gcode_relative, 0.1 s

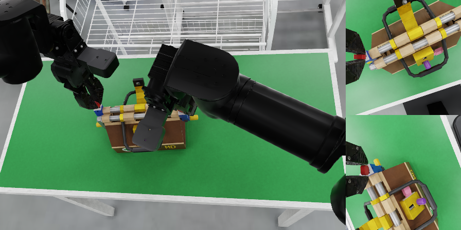R 484 -71 217, 20 4 -98, 32 94 11, 17. L 492 153 214, -17 -1 -99, -93 34 16, 8. Camera 157 -198 915, 40 19 -90, 10 -98 -16

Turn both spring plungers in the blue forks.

T1 G91 G1 X0.3 Y-0.5 Z0.1 A0.9 B0.7 C-3.7 S0.0
T2 G91 G1 X0.0 Y0.0 Z0.0 A-0.7 B-0.1 C-3.8 S0.0
